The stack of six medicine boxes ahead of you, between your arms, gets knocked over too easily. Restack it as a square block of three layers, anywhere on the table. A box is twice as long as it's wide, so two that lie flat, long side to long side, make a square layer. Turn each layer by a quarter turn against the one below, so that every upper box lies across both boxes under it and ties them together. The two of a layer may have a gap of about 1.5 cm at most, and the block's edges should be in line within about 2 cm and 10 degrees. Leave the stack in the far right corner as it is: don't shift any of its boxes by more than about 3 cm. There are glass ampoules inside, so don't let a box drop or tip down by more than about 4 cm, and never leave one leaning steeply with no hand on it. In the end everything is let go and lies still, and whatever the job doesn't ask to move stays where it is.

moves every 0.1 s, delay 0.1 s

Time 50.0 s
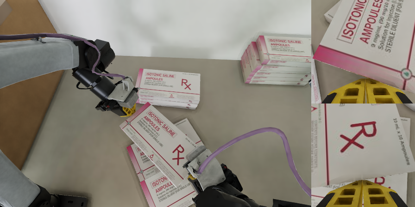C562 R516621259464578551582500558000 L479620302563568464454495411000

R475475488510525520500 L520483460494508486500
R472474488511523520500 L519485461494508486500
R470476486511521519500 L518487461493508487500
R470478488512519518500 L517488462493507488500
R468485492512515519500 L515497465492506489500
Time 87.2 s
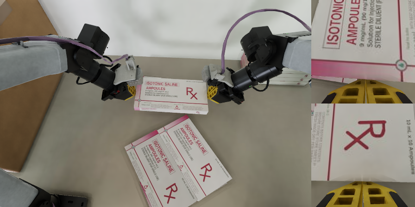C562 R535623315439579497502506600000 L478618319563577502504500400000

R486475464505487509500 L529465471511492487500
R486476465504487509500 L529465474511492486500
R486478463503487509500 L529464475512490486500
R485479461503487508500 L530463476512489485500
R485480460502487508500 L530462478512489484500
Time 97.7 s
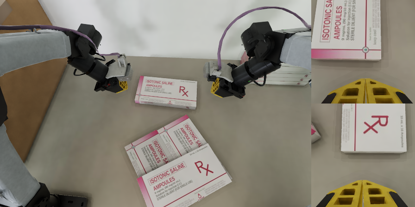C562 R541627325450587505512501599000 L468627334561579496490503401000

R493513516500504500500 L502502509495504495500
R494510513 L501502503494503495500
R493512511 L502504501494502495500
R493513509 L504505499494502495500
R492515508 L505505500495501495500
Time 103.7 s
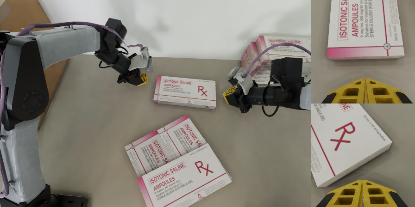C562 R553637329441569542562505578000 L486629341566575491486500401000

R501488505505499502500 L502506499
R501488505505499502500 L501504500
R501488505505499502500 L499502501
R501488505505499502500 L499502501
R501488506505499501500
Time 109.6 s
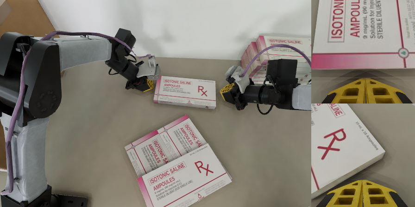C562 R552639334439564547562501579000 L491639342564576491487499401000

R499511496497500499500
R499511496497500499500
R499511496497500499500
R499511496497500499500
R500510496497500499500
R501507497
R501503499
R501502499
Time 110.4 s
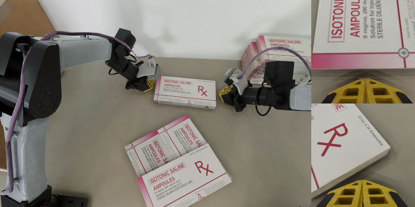C562 R552641333439566545561503579000 L491639342564576491487499401000

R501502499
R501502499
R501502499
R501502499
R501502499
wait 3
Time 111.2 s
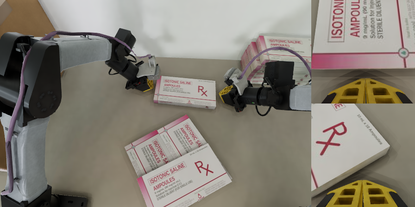C562 R552642333440566545562502579000 L491639342564576491487499401000

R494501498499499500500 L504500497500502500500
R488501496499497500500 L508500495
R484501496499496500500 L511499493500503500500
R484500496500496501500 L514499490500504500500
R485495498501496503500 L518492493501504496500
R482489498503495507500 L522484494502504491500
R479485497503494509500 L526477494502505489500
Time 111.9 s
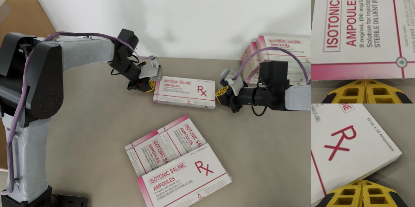C562 R548642332439566543559502581000 L492639341564576491486500401000

R477481496503493510500 L530470493503506486500
R478473496502493510500 L528461494502505486500
R480464496502494509500 L525452494501505487500
R480454496502493509500 L525443492501505487500
R480444498503493509500 L524436489501505487500
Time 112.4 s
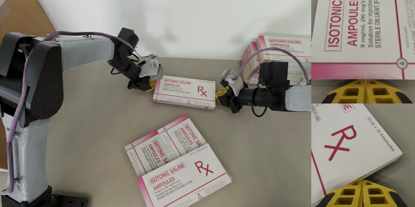C562 R548641331439567542560505580000 L493637341564576491487499401000

R481437500504493508500 L521431486500505488500
R482434501505493508500 L519427486500505489500
R480431498506490508500 L519424486502504489500
R478431495507487508500 L519425485504503489500
R472439489507481509500 L520436479506502488500
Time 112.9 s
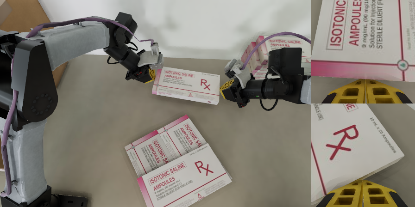C562 R548628330439568540560506580000 L493624342564576491487499401000

R466448482507476509500 L522447475507501487500
R462463473504471509500 L517460465507498489500
R459473467502468509500 L514469460507496490500
R458474465502466509500 L512471457507495491500
R458474466502466510500 L511469459509494490500
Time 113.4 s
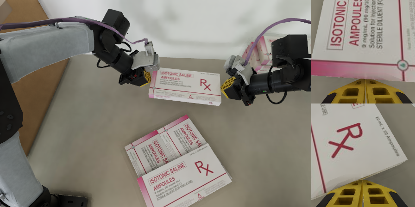C562 R545622324435571527544506589000 L489617331564577497496500400000

R463475473502473511500 L517467474510497489500
R463475473501474511500 L516468475510496489500
R463475472501473511500 L515469474510495489500
R464475477501477512500 L516472477509498488500
R464476475501476510500 L516469474509497488500
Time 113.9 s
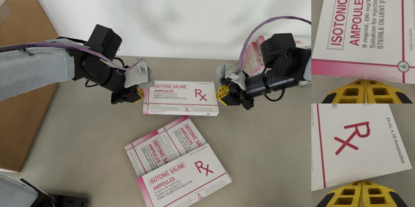C562 R540622315434575506517507598000 L483617315559580506510500400000

R465478473500475508500 L516468474510495488500
R467478477500479509500 L517471479510497488500
R466479473499478508500 L517468477510496487500
R466480470499477507500 L517467478511494486500
R463480467498474507500 L513471470510492487500
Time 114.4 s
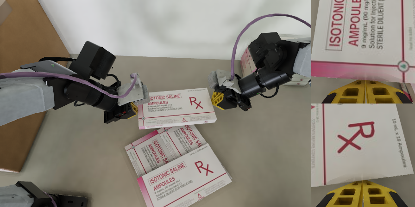C562 R536621310436577494498506600000 L480616304555582511519501402000

R462480465498473507500 L512470469509491488500
R468481469497479508500 L516469483509493487500
R467481468497479507500 L517469484509493486500
R465480467496478507500 L517470482510492486500
R463483469497479507500 L518470481512492484500
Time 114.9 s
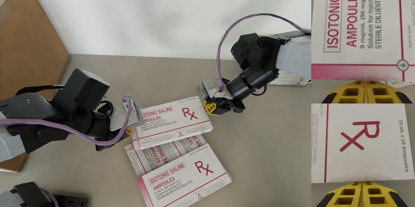C562 R531621303444580480473505596000 L476616288550585517530501405000

R464485472498481508500 L521469487513493483500
R473500474498486508500 L527479496513494481500
R481513476498490508500 L533488502513495481500
R488514473497494508500 L536492503512497481500
R493508472496497508500 L539488504512498480500
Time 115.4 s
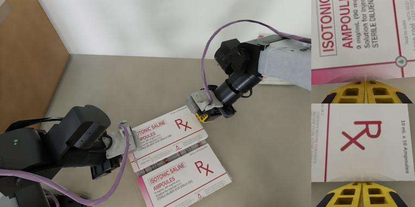C562 R526625297450582473457503590000 L474621274546587519535501406000

R495501481498498507500 L531488507510499484500
R496496488499498505500 L522493508508500489500
R500493493499499503500 L513494507506500492500
R504494495499499501500 L506495504505500494500
R507494496499499500500 L501496501503500496500
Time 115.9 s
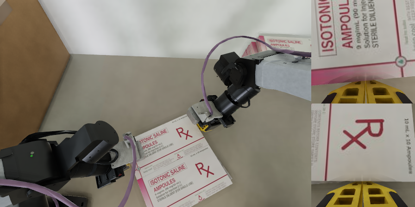C562 R527631294451582472456504590000 L475627271545587518536501407000

R508495497499500499500 L499497499503500497500
R509493497 L495497498502500498500
R511490498497500499500 L491497496
R511489499497500499500 L489498495501500500500
R510488499497500499500 L488501494
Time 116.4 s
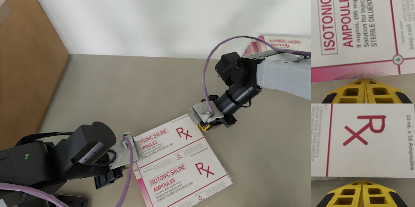C562 R529631294451583472456504589000 L474625270547586519536501407000

R506490502499499500500 L491502495
R505493503500500500500 L493501495500501499500
R503495505501500501500 L495500495
R503496506 L497500495501501497500
R503496505 L497500497
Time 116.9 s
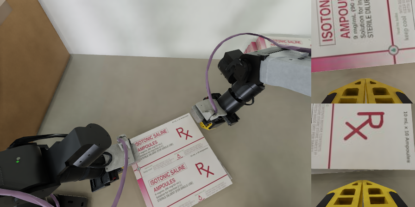C562 R530630295451583472455503589000 L472625269547586518535501406000

R502496505 L497501497
R502495504 L498501499
R502494504 L498501498
R502494503 L498501498
R502494503 L498501498
R502494503 L498501499
R502494503 L498501499
R502494503 L498501499
R502495502 L498501498
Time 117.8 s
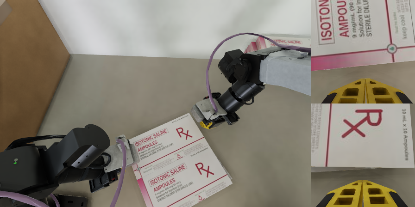C562 R530630296451583473455503589000 L472625269547586518535501406000

R501496500 L498501498
R500498497 L498501498
R500498497 L498501499
R500499497 L498501499
R500499497
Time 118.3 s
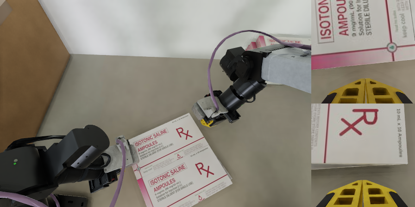C562 R531629297451583474455502589000 L472625268547586518535501406000

R500499498
R500499498
R500499498
R500499498
R500499498
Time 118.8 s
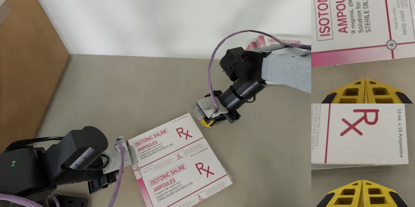C562 R531629297451583473455502589000 L471625268548586518535501406000

hold
hold
hold
hold
hold
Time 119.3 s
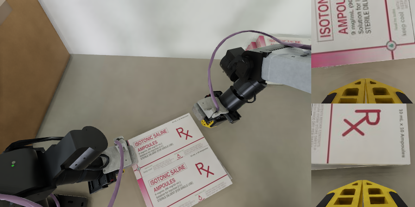C562 R531629296451583473455503589000 L472625268548586519535501406000

hold
R499485497500501500540 L495489497498499503540
R500470494499502499540 L491479495496499506540
R503457497499506498540 L490463498496498505540
R505448500500510497540 L491453503498497503540
R512454505500516494540 L488461509497494503540
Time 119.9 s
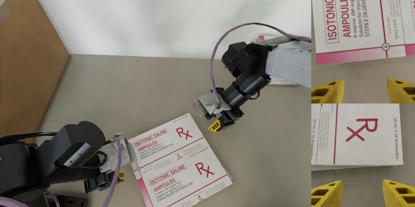C562 R531622297451583473457504590054 L471618268547586518536500407056

R519465509499521492530 L484473513496491505529
R525475510498525490514 L480481516495489505512
R528478511498528490506 L480482518495488505505
R529476511499529490500 L479480519496488504500
R529474512500529491500 L479478519497488503500
